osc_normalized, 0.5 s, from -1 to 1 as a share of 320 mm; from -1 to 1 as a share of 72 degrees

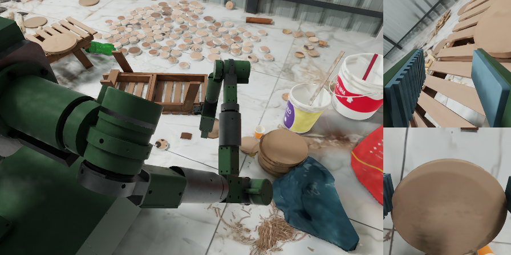R 450 -324 152, 10 13 -99, 95 27 13, 83. L 450 524 255, 78 59 -22, 32 -66 -68, 37. Camera -185 -581 910, 59 30 -75, 44 -90 0

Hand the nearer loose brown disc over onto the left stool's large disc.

[0.087, 0.418, 0.173, 0.152, -0.030, -0.278, 0.01, 0.102, -0.341, 0.027, 0.433, 0.127, -0.376, 0.16]
